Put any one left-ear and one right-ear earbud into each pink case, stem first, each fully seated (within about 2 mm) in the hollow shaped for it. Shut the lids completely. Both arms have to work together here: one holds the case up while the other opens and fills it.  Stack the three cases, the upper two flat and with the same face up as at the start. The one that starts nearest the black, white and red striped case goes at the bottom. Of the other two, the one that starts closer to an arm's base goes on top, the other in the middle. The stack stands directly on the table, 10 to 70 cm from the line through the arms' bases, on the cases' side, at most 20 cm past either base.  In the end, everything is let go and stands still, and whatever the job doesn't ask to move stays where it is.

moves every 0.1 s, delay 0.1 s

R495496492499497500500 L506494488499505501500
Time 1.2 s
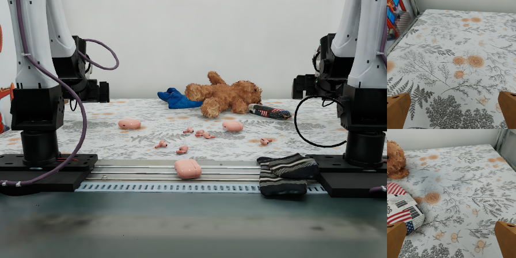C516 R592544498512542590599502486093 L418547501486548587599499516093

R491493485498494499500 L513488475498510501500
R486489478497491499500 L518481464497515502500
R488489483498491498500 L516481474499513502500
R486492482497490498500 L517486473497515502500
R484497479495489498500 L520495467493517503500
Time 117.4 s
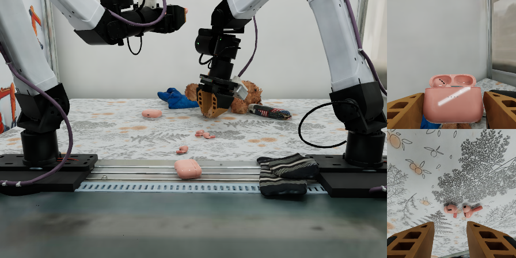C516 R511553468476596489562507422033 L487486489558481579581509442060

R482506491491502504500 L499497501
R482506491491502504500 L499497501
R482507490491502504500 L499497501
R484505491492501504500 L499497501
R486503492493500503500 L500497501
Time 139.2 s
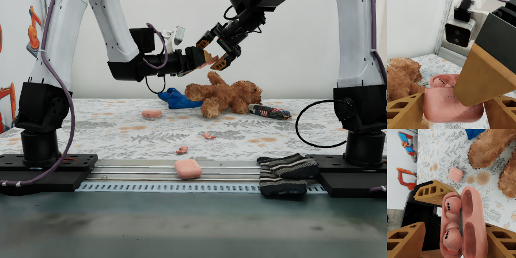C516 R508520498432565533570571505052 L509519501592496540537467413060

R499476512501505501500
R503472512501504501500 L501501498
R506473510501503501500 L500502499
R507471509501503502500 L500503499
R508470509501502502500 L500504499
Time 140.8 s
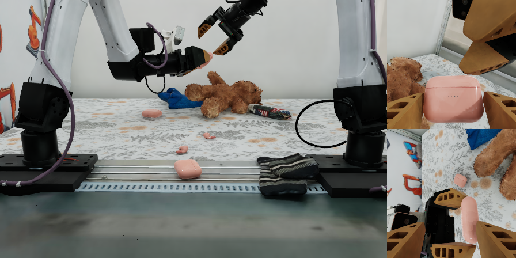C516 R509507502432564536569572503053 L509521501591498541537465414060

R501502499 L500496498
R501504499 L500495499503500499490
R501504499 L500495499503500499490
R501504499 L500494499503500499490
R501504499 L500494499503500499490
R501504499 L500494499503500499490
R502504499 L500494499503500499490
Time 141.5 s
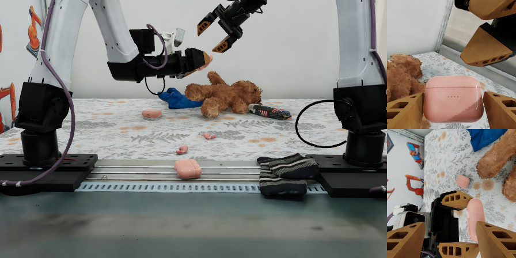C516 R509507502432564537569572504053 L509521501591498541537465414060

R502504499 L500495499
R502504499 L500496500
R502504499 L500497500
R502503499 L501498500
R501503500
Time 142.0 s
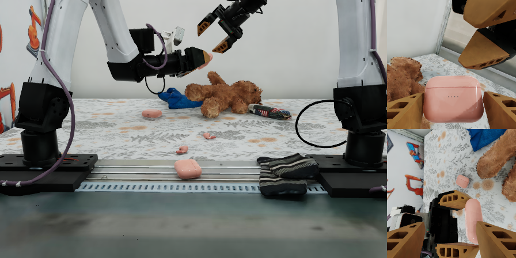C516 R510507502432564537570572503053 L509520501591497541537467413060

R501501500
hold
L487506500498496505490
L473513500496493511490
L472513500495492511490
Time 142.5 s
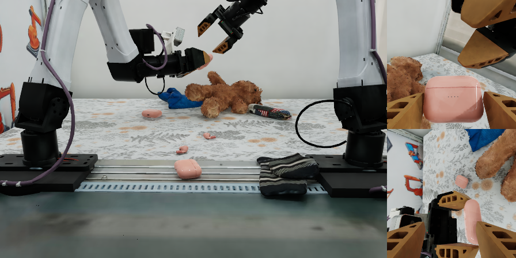C516 R510507502433564537570571503053 L507523499591501541539467414060

L464510505495490513490
L460512507495488515490
L464515505494489514490
R500501499500499500486 L462521505492488516490
R500501499500499500486 L460525505491487518490
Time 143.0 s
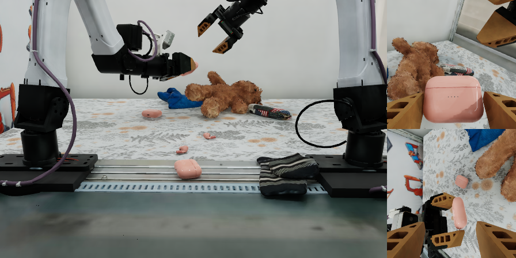C516 R510507502433564537570572503046 L495526500585516550553471420060

R500501499500500500493 L465522503492489515490
L462523504492488516490
L460525503491488517490
L465522502492490515490
R500498500 L461523502492489516490
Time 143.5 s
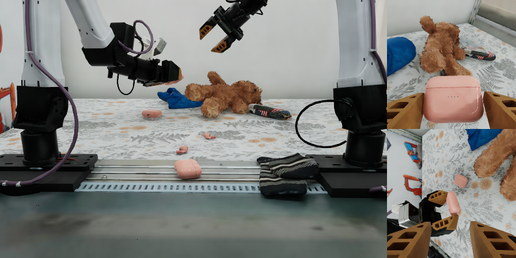C516 R510508502433565536570571502039 L483534503573535559568477430060

R500498500 L459525502492488517490
R500498500 L465520502492490514490
R499498500 L465519503493490515490
R500498500 L468517503493490514490
R500498501 L468514505495490513490
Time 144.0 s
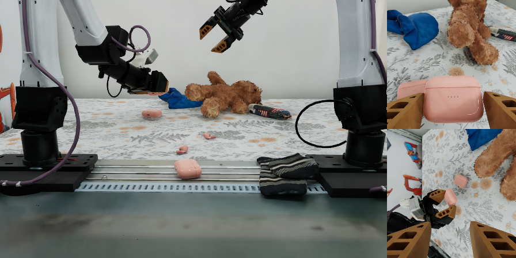C516 R510508502433565536570571503039 L472544503558552562578485440060

L473508507496492511490
L479505510497493509490
L484504511497493508490
L488503513498494507490
L489505513497494507490
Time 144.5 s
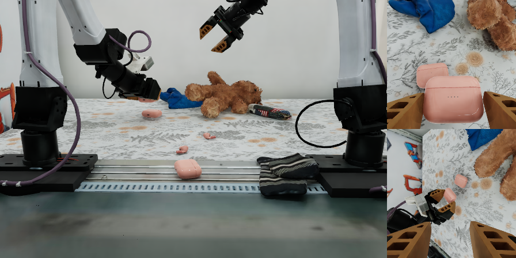C516 R510508502433565537570571503039 L465547505548559565584492446060

L489509512496494507490
L490510510495495506490
L491509509496495506490
L492508509496496505490
L494505507497497504490
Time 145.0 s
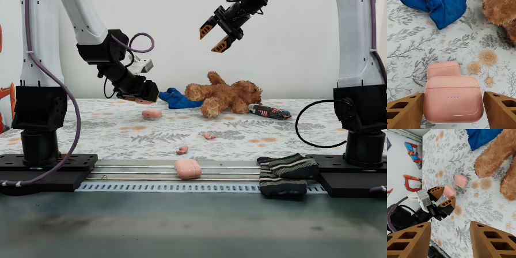C516 R510508502433565537570571503039 L462550507540564566587497450060

L496503506497498503490
L497502504497498502490
L498501504498498501490
L498501504
L498501504
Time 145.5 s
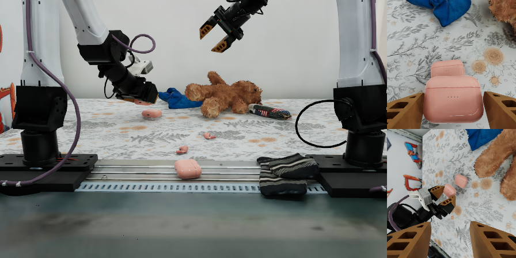C516 R510508502433565537570571503039 L462550508538565566587498451060

L499501503
L499501502
hold
hold
hold
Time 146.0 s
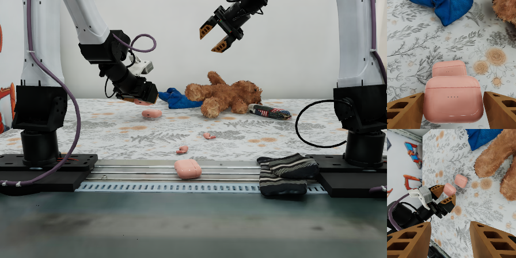C516 R510508502433565537570571503039 L462551508537566565587498452060

hold
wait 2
L504497512500495499490
L508496522501491499490
L509496523501491499490
L509500519501493499490
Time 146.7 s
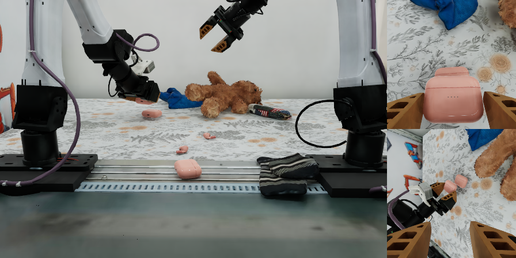C516 R510508502433564537570571503039 L464550514535566567590498456060

L506504516500495499490
L505505516500497499490
L505502511
L504503506
L503504502
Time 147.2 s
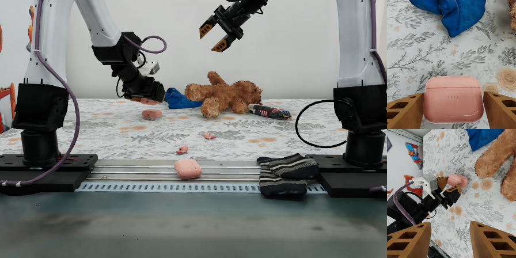C516 R510507502433564537570572503039 L465552518532566568591497459060

L503505501
L503505502
L503504503503499499490
L503503502503499499490
L503504502
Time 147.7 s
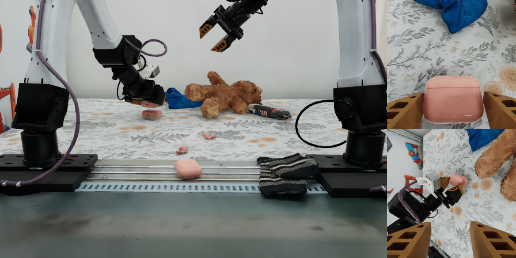C516 R510507502433564537570572503039 L465555519532567567591497459060

L503505501
L502504500502500499516
L502503499502500499516
L502501499502500499512
L502502498
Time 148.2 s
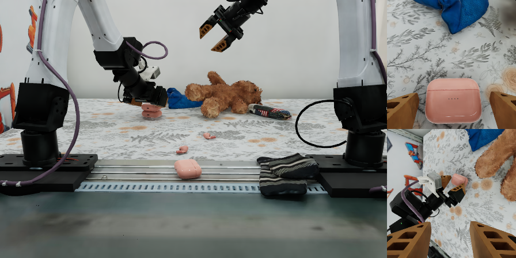C516 R510507502433564537570572503039 L466555520532566568591498460075

L501503497
L501503497
L501504496
L500506495
L500506495
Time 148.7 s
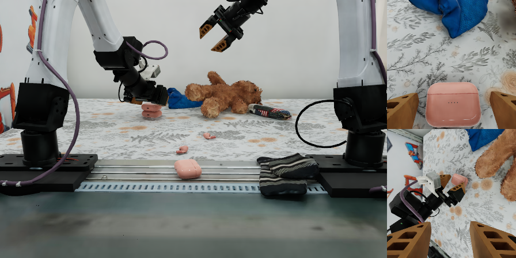C516 R510507502433564537570572503039 L466555520532565569591498459075

L499504497
L500502499
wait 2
L497496498
L495490496
L493476490
L491462485
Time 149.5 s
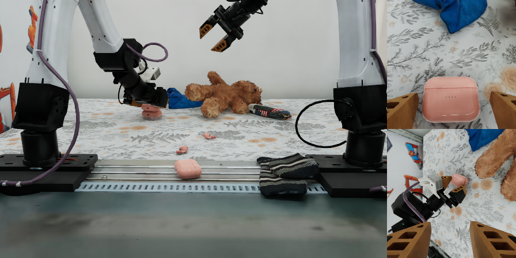C516 R510507502433564537570572503039 L466557518532566568591497459075

L490453485
R500503492505494496500 L494453477502504500500
R500506484510489492500 L498465466501508500500
R501506485510490493500 L498482468498508501500
R504508479512488490500 L503490464498511502500
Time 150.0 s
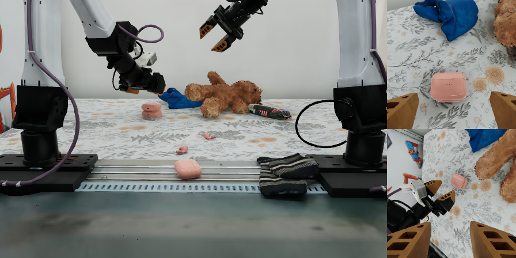C516 R510508501433565537572569509039 L464544510534564569591497458075

R504508476515485489500 L508492460499514501500
R502506479513487490500 L507492466500513501500
R503506478514486490500 L512489464501515500500
R503508477515485488500 L514488463503516500500
R504509479512488490500 L512490467502514500500
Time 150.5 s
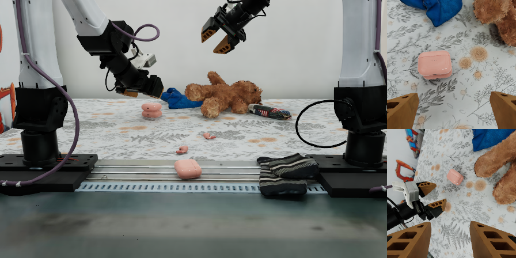C516 R511510496435566537576559528039 L466545498540567563586497449075

R503508478513487489500 L513491464503515500500
R504509477515485488500 L514491462503516499500
R504509478513487489500 L512493465502514499500
R504509477514486489500 L514491464503515499500
R505509477516485488500 L515492462503515499500
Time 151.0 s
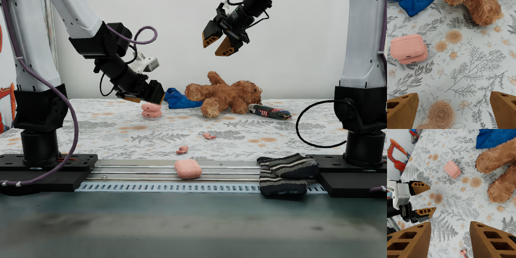C516 R512511490437568538576546546039 L469546486548567558579497438075

R505510480513487490500 L512494467503513499500
R505509479513486489500 L513495464502514499500
R505510479515485488500 L512496462502514499500
R504510479513487489500 L511495466502513499500
R504511477514486489500 L512496463502514499500
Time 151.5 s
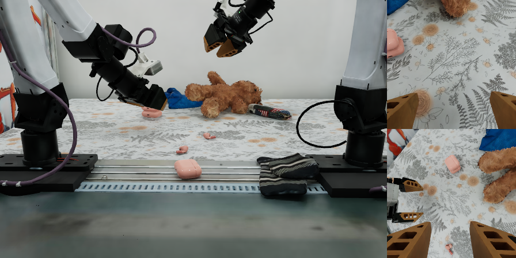C516 R513514484439569538572529563039 L473548473555566552570497429075

R505510478515485488500 L512497460502514499500
R505511480513488490500 L510498464501513500500
R505511479514487489500 L510498462501512500500
R506511478515485488500 L510499461501512500500
R505511481512487489500 L508501465500510500500
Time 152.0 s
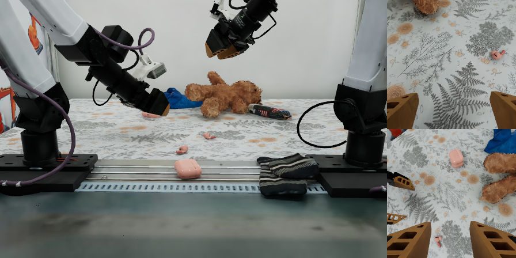C516 R514515477441570540563509577039 L479548458563564543558498418075

R505510480514486489500 L505502464500509501500
R506513478515486488500 L505502464500508501500
R506513479512488489500 L503501469499506501500
R506512479513487489500 L503502468499505501500
R507512480515486488500 L503503466499504501500
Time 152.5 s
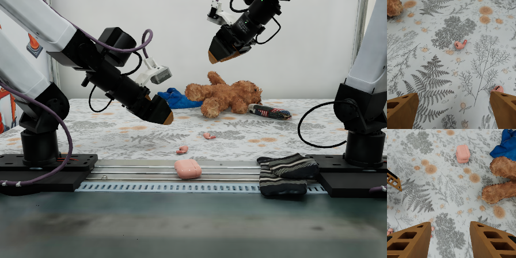C516 R515517471442569542552491585039 L483549445568564536547499412075

R507513481512488490500 L501504470498503501500
R506513479513487489500 L500503470498503501500
R506512479515486488500 L501503469498502501500
R506513480512488489500 L501503471
R507513480513487489500 L500504470499502501500
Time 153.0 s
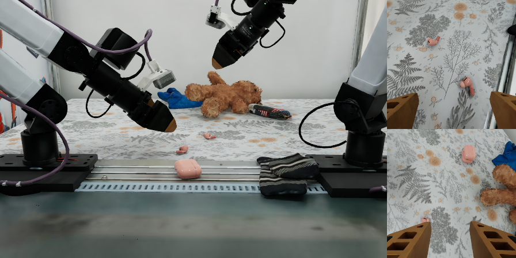C516 R515519464442569544538475589039 L487550431572563527537498407075

R507514480515487488500 L500504471499500502500
R507515482512489489500 L499503477
R507514481513488489500 L500502476499499501500
R508514481515487488500 L500502476500498501500
R507514482512489489500 L500502478
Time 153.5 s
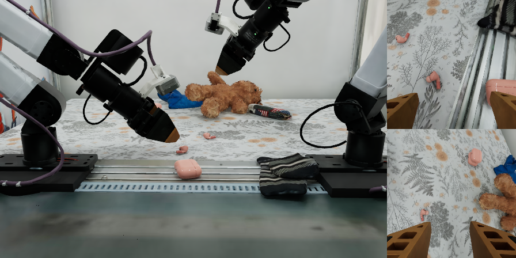C516 R516521458443568546522459588039 L489551418574564522530498405075

R507514482512488489500 L500503480500498500500
R507513485512490489500 L500503486500496500500
R508516483511490489500 L502502484500498500500
R507514486509491491500 L504498489500498498500
R508513489509493492500 L506496494501497497500
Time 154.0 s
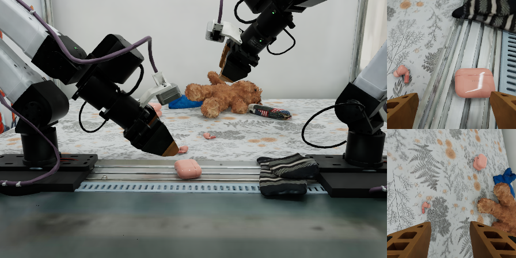C516 R517523453443567548507446584039 L489554408572567517525498403075

R507512490508494493500 L508495495501497496500
R506513489507494493500 L509495495501498496500
R506511490506494493500 L509494496500498495500
R506512491506495494500 L510492496500499495500
R506512491505495494500 L509492496500499495500
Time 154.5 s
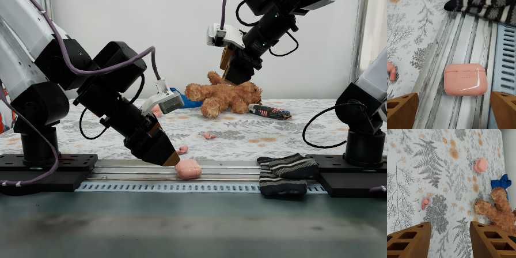C516 R517523450443566549499439579039 L491556404572568517524499403075

R507513491505495494500 L508493495500499495500
R506512492504496494500 L508493496500499496500
R506512493503497495500 L507492499500499496500
R506512494502498496500 L506492502501498496500
R506512495502498496500 L505491502501498496500
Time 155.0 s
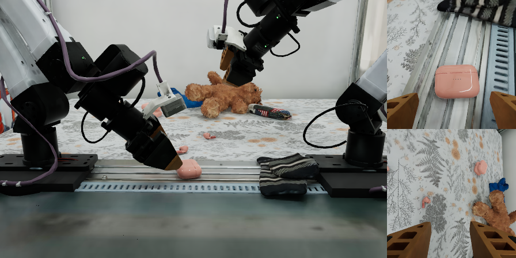C516 R517524449443566550495437577039 L492557402573567516523498403075

R506512495501498496500 L504492502501498497500
R505511495501498497500 L503493502501498497500
R504509496501499497500 L503493503500498497500
R502505497 L503493502
L503494502
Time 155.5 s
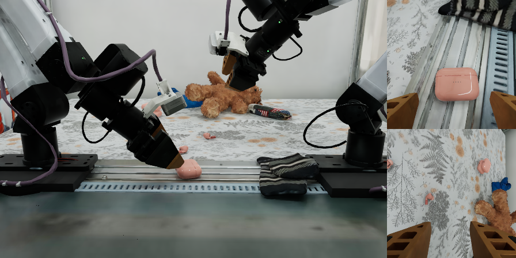C516 R519527447445567550492436577039 L492556403573566517524499403075

L503494501
L503495501
L502496501
L502497501
L502497500
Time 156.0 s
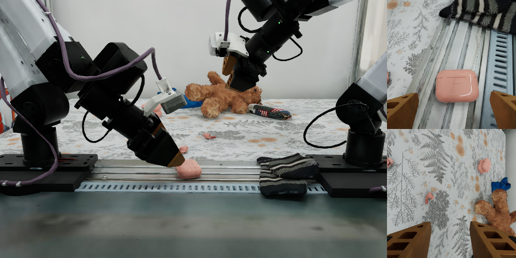C516 R519527448445567550492436576039 L493555403574565517524498403075

hold
hold
hold
hold
hold
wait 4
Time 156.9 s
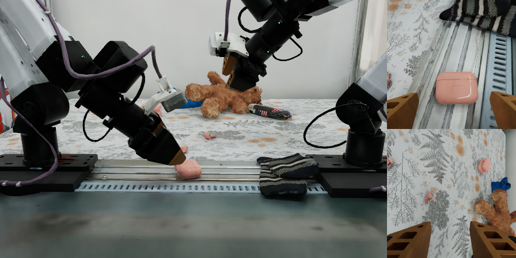C516 R519527448445567550492436576039 L493555403575564517524498403075

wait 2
L503507500
L507512500
L509515500500500501500
L508516499
L508511498
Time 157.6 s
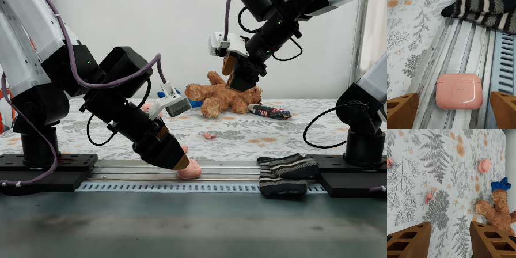C516 R519527447445567550492436576039 L495559404572566520527499404075

L508506497499501497500
L506508497
L503510497
L502512497
L500511498
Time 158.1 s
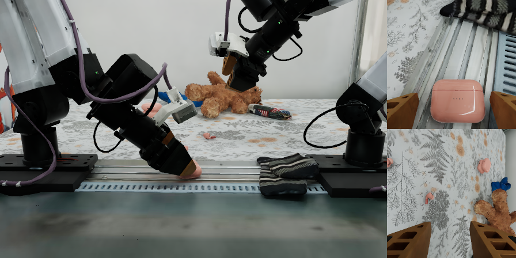C516 R519527447445567550492436576039 L498560404574564520527498404075

L498509498
L496507498
L495508498
L493509499501502503500
L493510499501502503500
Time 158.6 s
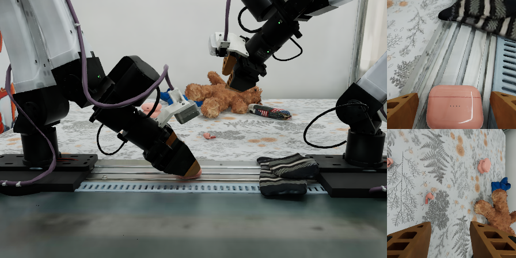C516 R519527447445567550492436576039 L499560403575563519527497404075

L492510499501502503500
L492509499501502503500
L494506500501502503500
L498502500
hold
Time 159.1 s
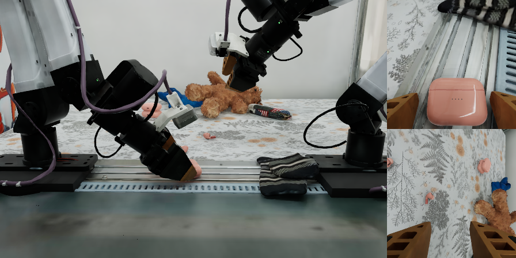C516 R519527447445567550492436576039 L498562403574564518526498403075

hold
hold
hold
L499501500500499500493
L499501500500499500493
L499501501500499500486
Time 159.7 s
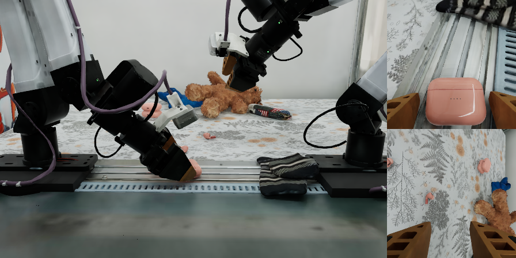C516 R519527447445567550492436576039 L498563403574564518525498403069

L499500502500499500486
L499501501500499500486
L499501501500499500486
L499501501500499500493
L499500501500499500493
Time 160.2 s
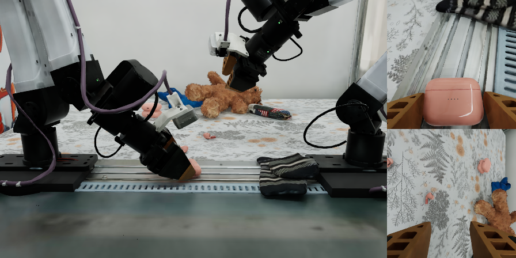C516 R519527447445567550492436576039 L498563403574564518525498403060

R500501501 L499489511494501499493
R500501502 L499478521488502498490
R500502503 L499476520487503498490
R500502502 L500478516487509498490
R500502502 L499487513486514501490
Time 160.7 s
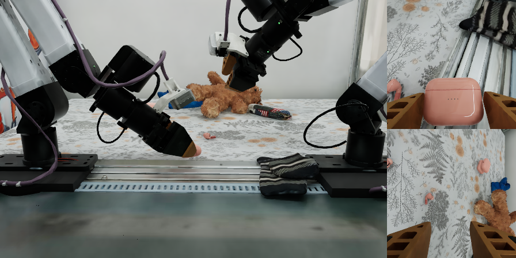C516 R519527448445566550492436576039 L497556413576563516531486406060

R500503501 L502484518485514500490
R501503502 L509473518485515495490
R501504502 L514467517484517492490
R501504503 L514469516485518491490
R501505503 L511473519484517492490
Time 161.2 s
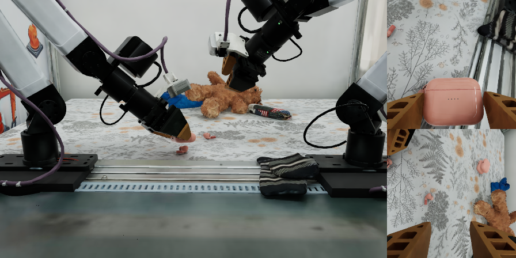C516 R518527448445566551492435576039 L495553430575566502531467411060

R500505503 L510474518483518491490
R500506503 L510474517484517491490
R499508505 L511473519483516490490
R498510507 L510473520481516489490
R499509508 L509476514483514489490
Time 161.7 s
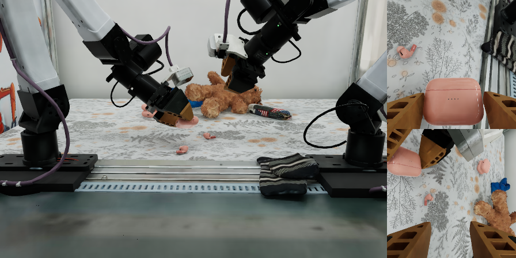C516 R518528448445566551492435576039 L498549443578561484523450417060

R496511509 L507477513482512489490
R493511510 L507477508482512489490
R492513510 L508478510482511489490
R494509508 L505480504486508490490
R492507508 L504481500487507491490
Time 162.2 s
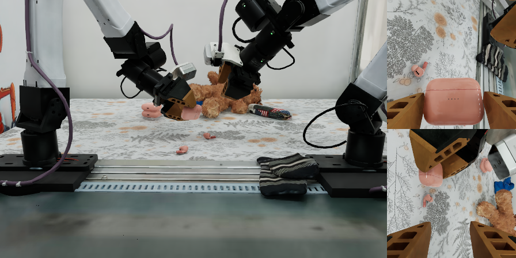C516 R516533451446567551492436576039 L500546453579552469514435425060

R490506508 L504482498487507492490
R489508507 L505482504488506492490
R490507506 L504483505489505492490
R490504506 L503483502489504492490
R491504506 L504483501489504492490
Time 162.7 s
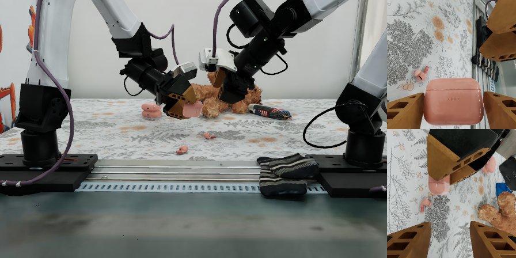C516 R513535453446567551492436576039 L500546456579549463510430430060

R491504506 L504484502489504492490
R491503506 L504483503489503492490
R493501505 L503484501490503492490
R494499504 L503484498492502493490
R495498503 L503484496493502493490
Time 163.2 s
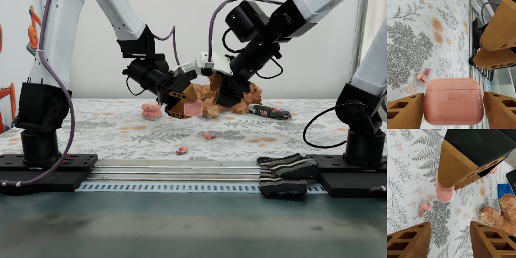C516 R512537455446567551492436576039 L501546458579545458507426433060

R496498503 L503484496493501493490
R496499502 L504484497494501493490
R497499502 L504484497494501493490
R497498502 L503486498494501494490
R497497502 L502490498495500496490
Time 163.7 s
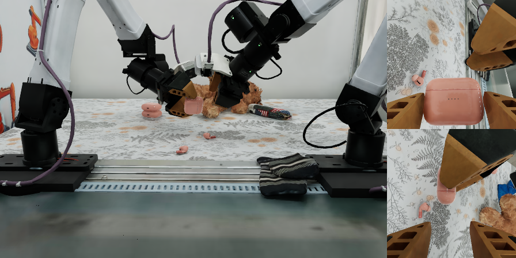C516 R512538455446568550491436576039 L502543457580541456504424435060

R497495502 L501495498496500497490
R497495502 L500497498
R497495502
R499497501
hold
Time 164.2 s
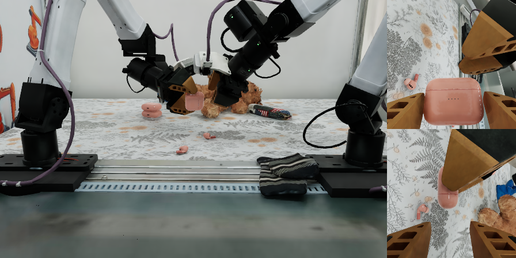C516 R511537455446567551492436576039 L502541457581537455501422438060

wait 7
R496503501
R492506502
R490507503500501501500
R489505504
R489502503501502503500
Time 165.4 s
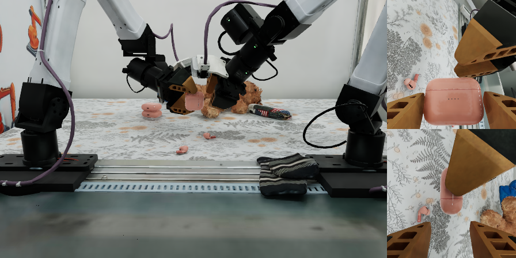C516 R509540456446568549490437577039 L502541457581537455501422438060

R489501504501503503500
R489501504501503503500
R491501504501503502500
R494499504501503502500
R496498504501503502500
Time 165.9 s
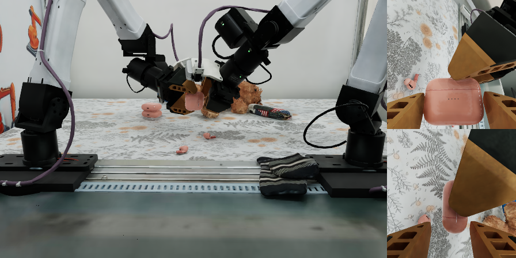C516 R506541456445568549491437577039 L502541457581537455501422438060

R498498503501503502500
R499499503501503501500
R499500502501503501500
R499500502501503501500
R500500502501503501500
